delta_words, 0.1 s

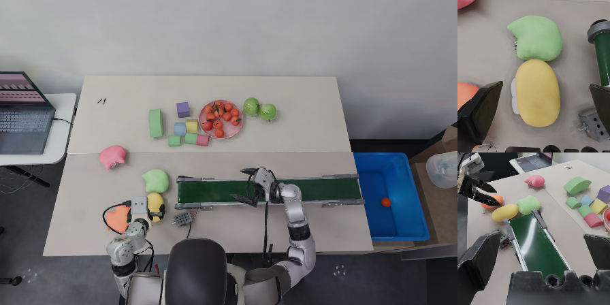R 46 850 265, -90 34 28, 34 12 93, 85. L -257 958 222, 1 69 72, 100 -2 1, 85. Camera 1066, 2 91 41, 100 -2 0

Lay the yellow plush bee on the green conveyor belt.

L right 3 down 11 near 3 tipnear 3 ccw 2 tipleft 1
